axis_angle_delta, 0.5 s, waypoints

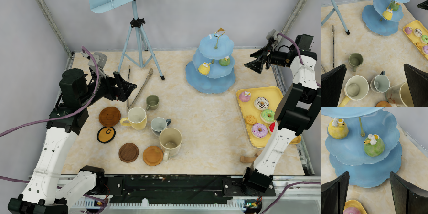R 507 -351 195, 52 82 -24, 84 -55 -3, 61. L 290 165 325, 75 -62 -25, -52 -77 37, 89. Camera -160 12 950, 49 4 -87, 1 -100 -4

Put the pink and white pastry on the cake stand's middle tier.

right position: -8.0 -2.3 -7.5; rotation: -0.85 0.52 -0.13 16.0; gripper: 6.6
left position: 0.0 0.0 0.0
